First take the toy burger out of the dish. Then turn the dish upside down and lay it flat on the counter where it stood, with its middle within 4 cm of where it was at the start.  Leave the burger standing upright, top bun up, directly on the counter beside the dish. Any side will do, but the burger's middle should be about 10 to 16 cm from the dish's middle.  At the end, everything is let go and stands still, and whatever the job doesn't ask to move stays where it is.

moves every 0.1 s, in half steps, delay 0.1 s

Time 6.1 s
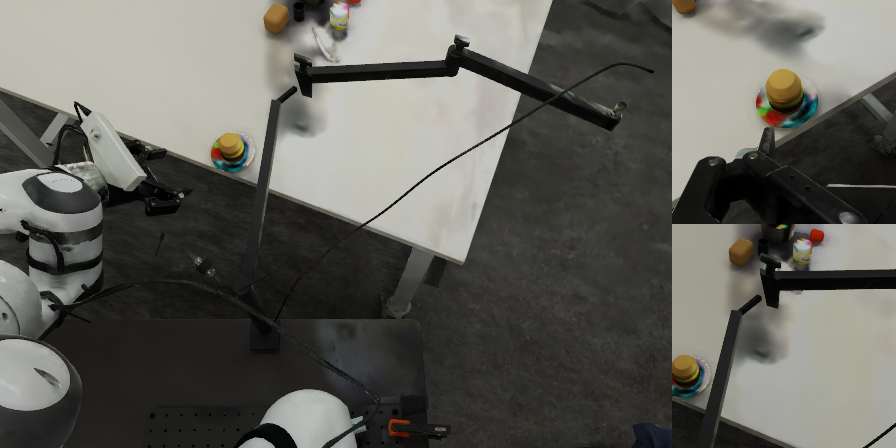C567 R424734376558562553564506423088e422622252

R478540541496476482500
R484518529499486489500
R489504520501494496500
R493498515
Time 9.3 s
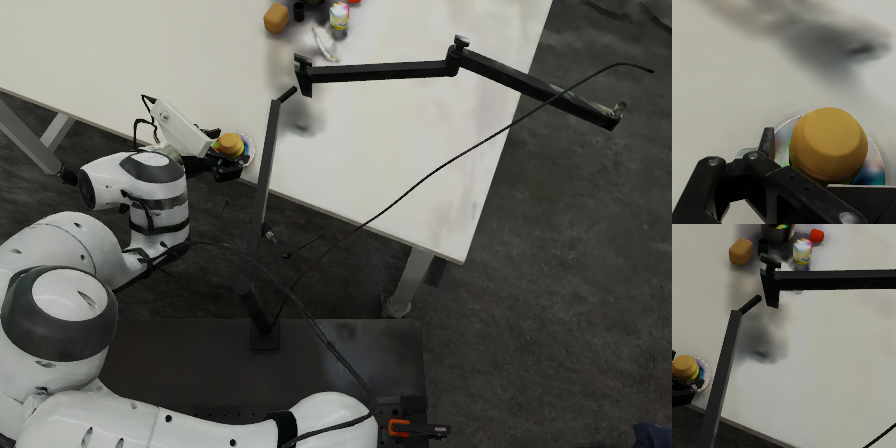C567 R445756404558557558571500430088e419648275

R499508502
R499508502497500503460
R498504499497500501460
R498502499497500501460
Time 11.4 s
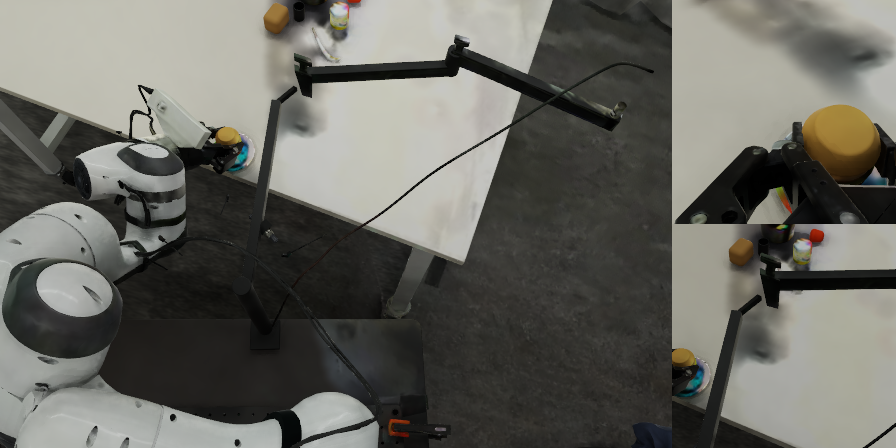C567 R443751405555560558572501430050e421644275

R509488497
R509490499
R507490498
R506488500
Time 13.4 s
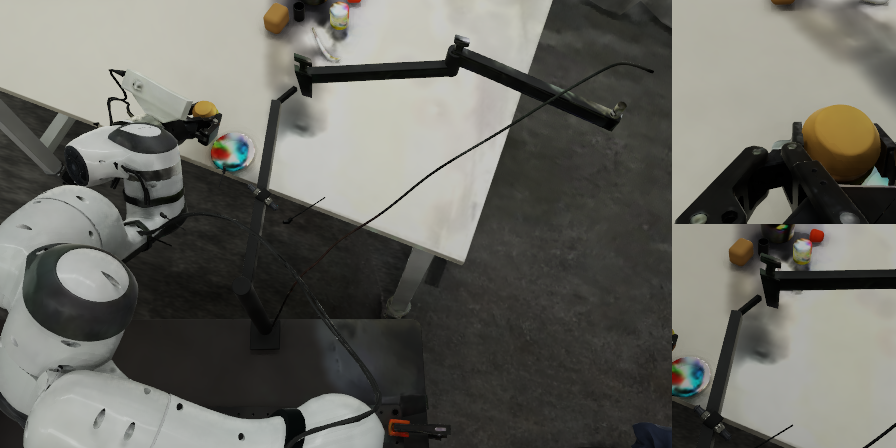C567 R428749423538558572588500453050e424649283

R448556567499474502490
R461554548499484502490
R465548537499488502490
R474538529499492502490
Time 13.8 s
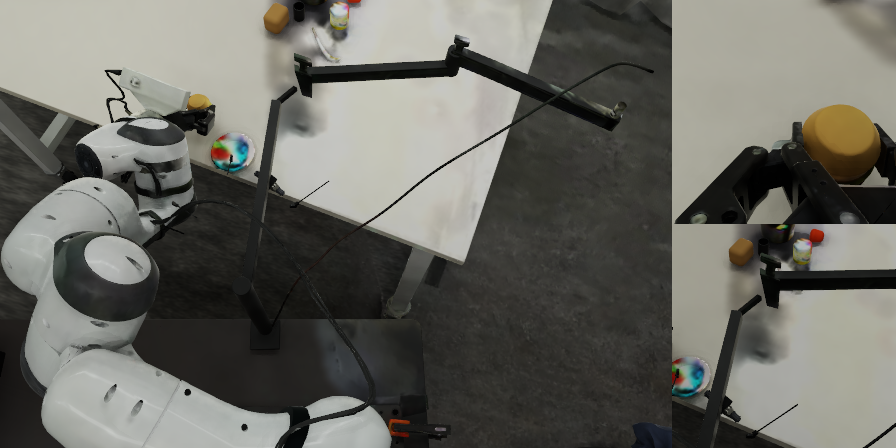C567 R424754428534558574591499458050e426655287

R479532525499494502490
R485524520
R487520519
R491518516
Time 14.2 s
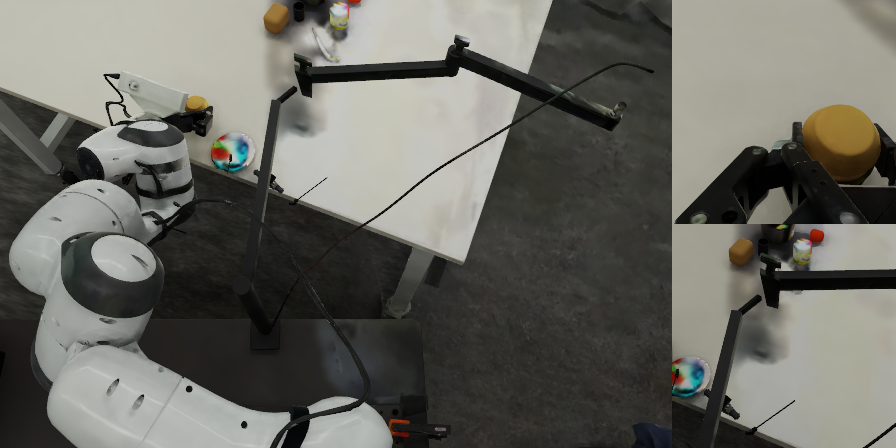C567 R423756429533558574592499460050e426658288

R491516516
R493514515
R493514515
R494512513499498504529
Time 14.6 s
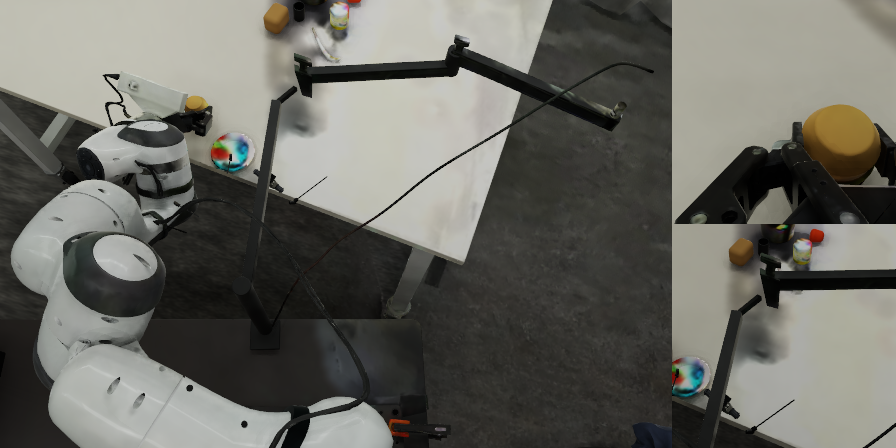C567 R422757430533558575592499460050e427659289

R495510509499498502529
R496506505497498501529
R495502503498498499521
R496500499498498499512
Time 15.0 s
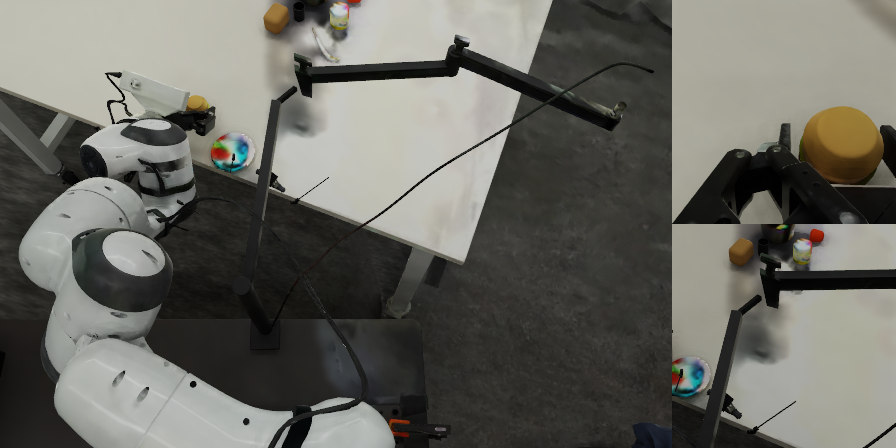C567 R422758431532559574592500461075e428660290

hold
hold
hold
hold
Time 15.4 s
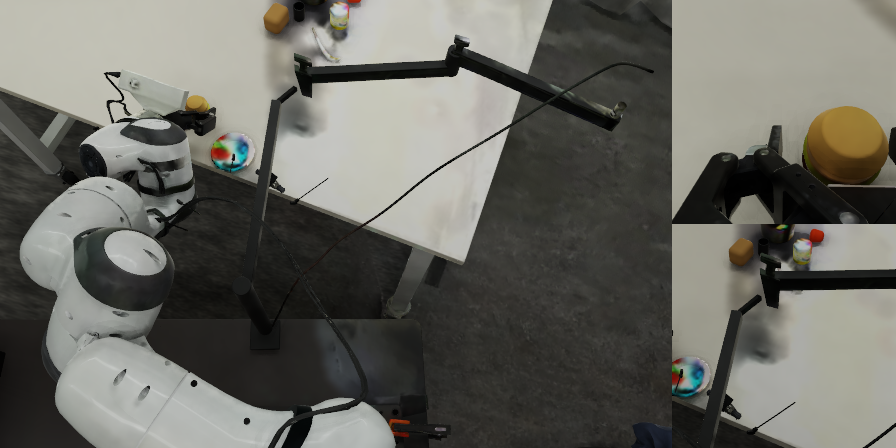C567 R422759431532559574592499461078e428660290

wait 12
R494486485501502503500
R488476473503506505500
R483460455508524521500
R482448441513542536500
R490446436519556544500
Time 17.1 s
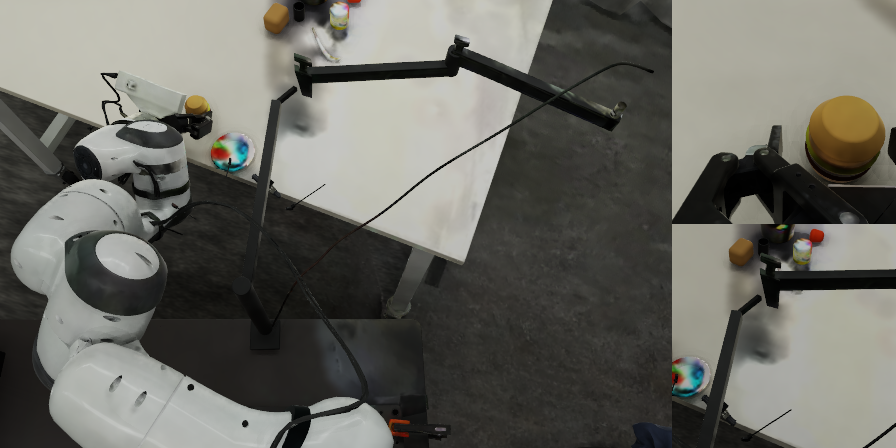C567 R419756427531560573589508455078e426657286

R499450434522564547500
R509462434524568550488
R518472434526570549488
R526482435526570549475
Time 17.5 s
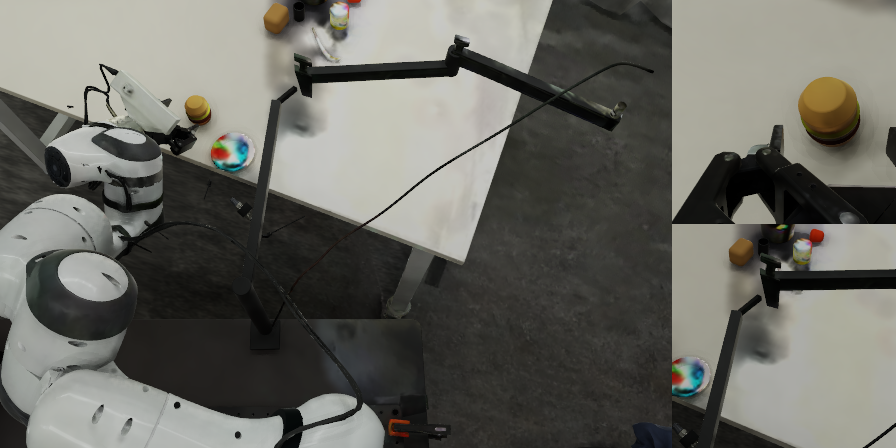C567 R417750417538562568566534433066e421651278

R530486434529570547485
R533494431529570545471
R536496430532570544481
R538502428532570544471
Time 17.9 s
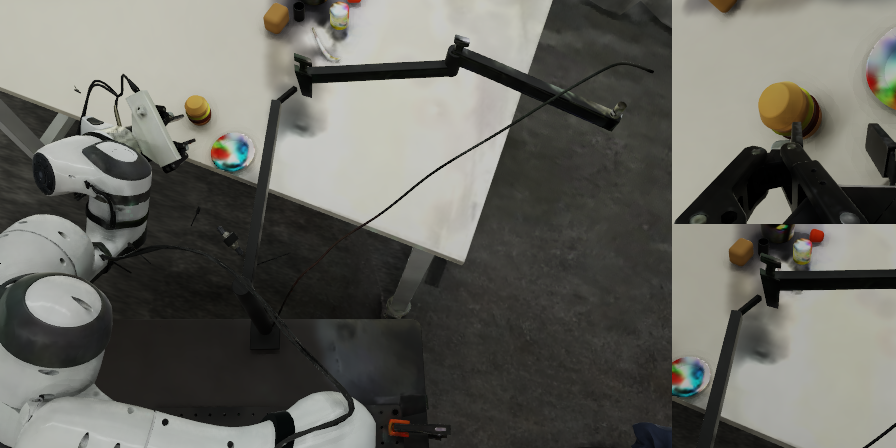C567 R419751408544565562529555422045e417649271

R541504427532570542476
R543508432535570541483
R546510437536570539493
R545514452538570538500
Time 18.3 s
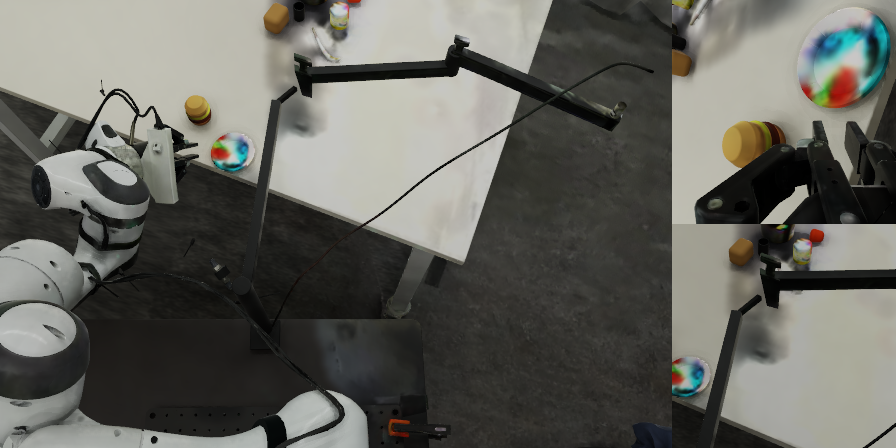C567 R424754396549567555489568427017e414649264

R545516464539570536500
R539512485535560528500
R533510502531550521500
R523502512524534510500
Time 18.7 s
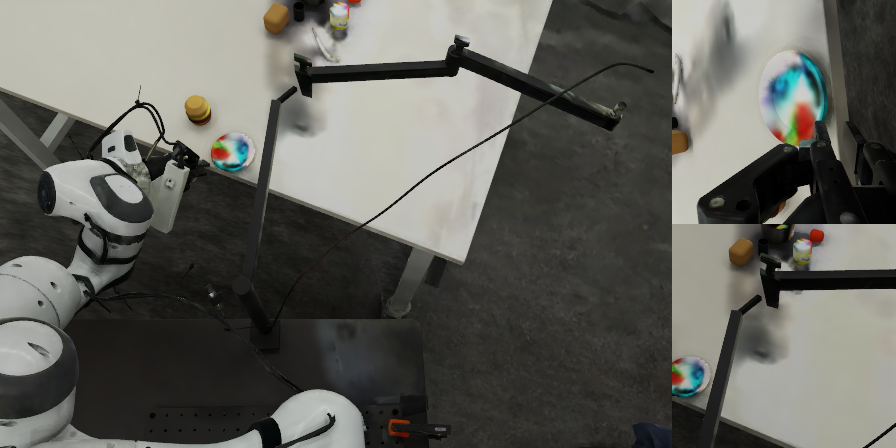C567 R429758390552570549455571446018e413650261

R514496515518520504500
R505492516511512497500
R501492515509508497500
R501490515508506494500
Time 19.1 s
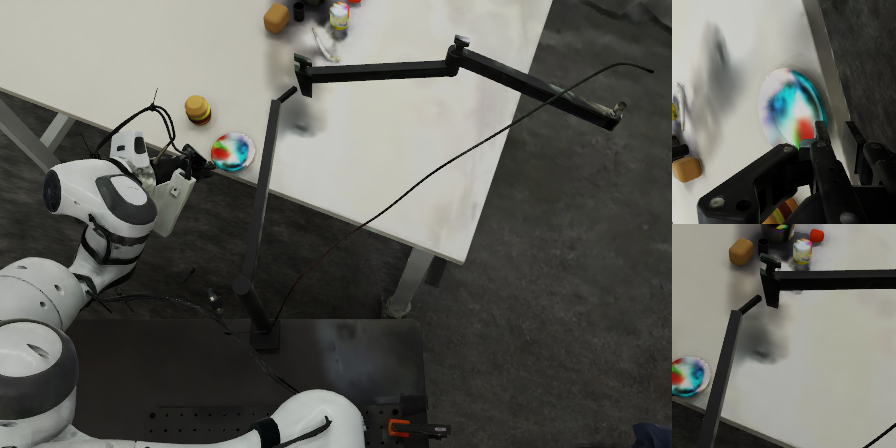C567 R431758390553570548449571452018e413651261

R501492515508504494500
R499494515506502494500
R499498510506502496500
R500500506
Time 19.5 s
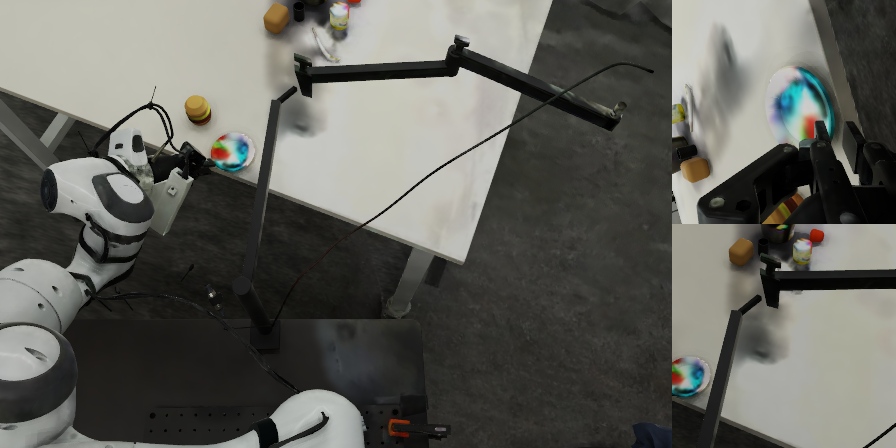C567 R431757392555567549450574455018e412653260

hold
hold
hold
hold
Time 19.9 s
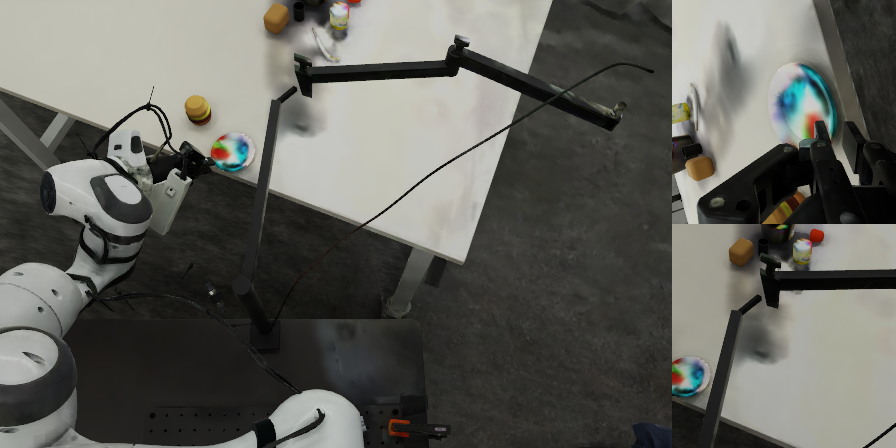C567 R431757393556566550450575456018e412655260

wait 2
R499500496
R499500496
R499500496
R499500496
R500508500
R501514503
R504518506
R506524508
R511524512
R511524516
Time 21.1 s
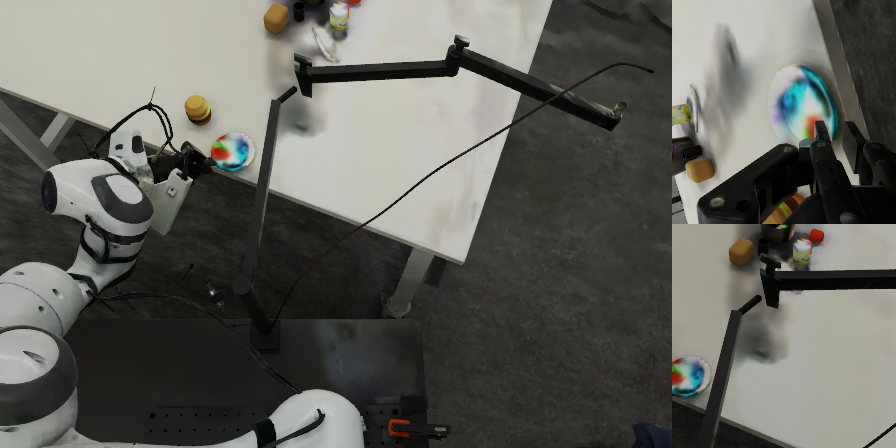C567 R432758392556566549450575456018e412655260

R512520521
R511518525
R510518527
R510518528
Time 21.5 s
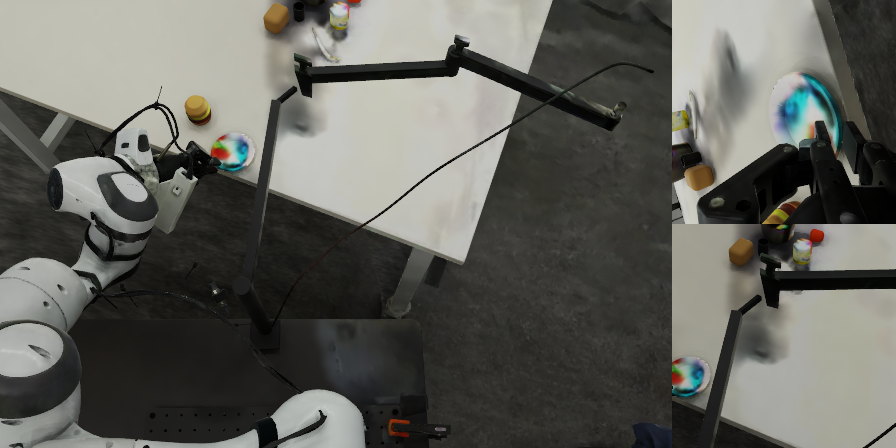C567 R434759393557567548449575457018e412655262

R506518525
R501518522500494500500
R498516518500492500500
R497516516500492500500
